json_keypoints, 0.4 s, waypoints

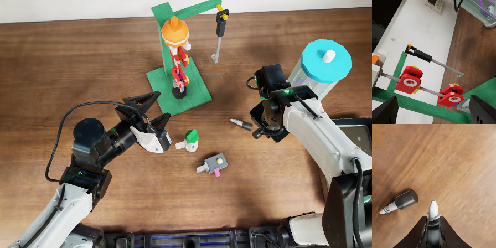R 292 -221 101, 18 -12 -98, -80 -60 -7, 12. L 299 59 243, 66 -75 -11, -45 -26 -85, 64. Camera -1 5 890, 36 0 -93, -4 -100 -1
{"right": {"points": [270.5, -206.3, 218.1, 304.6, -211.2, 102.1, 279.5, -230.3, 99.8]}, "left": {"points": [219.7, 148.3, 257.0, 279.6, 47.6, 207.3, 317.5, 70.0, 279.5]}}

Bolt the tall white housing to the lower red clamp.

{"right": {"points": [269.4, -143.7, 279.6, 304.4, -123.7, 166.2, 288.8, -135.1, 161.1]}, "left": {"points": [168.5, 135.2, 260.3, 220.7, 29.7, 211.5, 277.3, 68.9, 262.3]}}
